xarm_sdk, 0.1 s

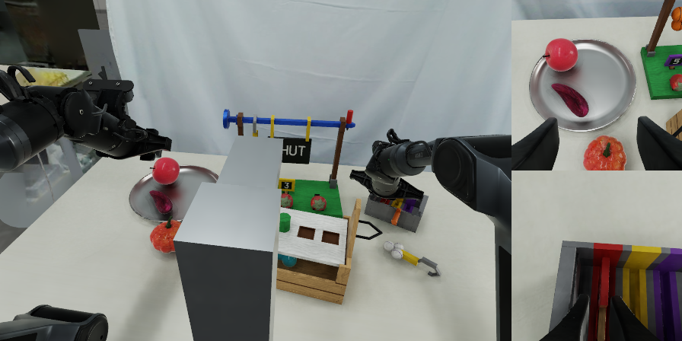R 519 -215 68, 62 -23 -75, -35 -93 -1, 14. L 289 292 266, 74 4 -67, 5 -100 0, 55. Camera -176 -22 566, 81 17 -56, 20 -98 0
right.set_servo_cartesian([519.4, -215.2, 68.3, -179.1, -41.1, -21.4])
right.set_gripper_position(115)
left.set_servo_cartesian([288.8, 292.2, 266.5, -179.7, -48.0, 2.5])
left.set_gripper_position(469)

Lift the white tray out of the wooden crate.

right.set_servo_cartesian([490.3, -198.1, 95.6, -179.8, -39.8, -19.2])
right.set_gripper_position(109)
left.set_gripper_position(479)
